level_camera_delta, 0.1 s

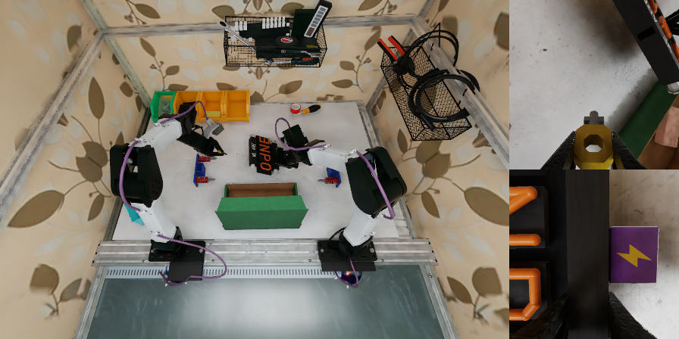R 67 777 469, -44 84 33, 89 46 1, 24. L -165 712 477, 62 78 5, 65 -48 -58, 22. Camera 840, -3 87 49, 100 4 0

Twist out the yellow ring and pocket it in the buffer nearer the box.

R496489498499513488476 L455506484518536534495
